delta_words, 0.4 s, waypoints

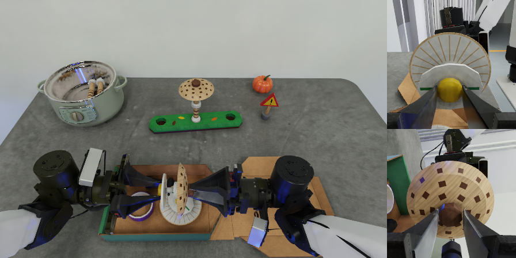R 5 421 195, -100 3 4, -3 -99 14, 26. L -75 424 196, 100 4 1, 1 1 -100, 27. Camera 605, 0 76 65, 100 0 0

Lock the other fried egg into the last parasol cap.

R right 0 close 26 L up 2 away 1 tipaway 1 close 27
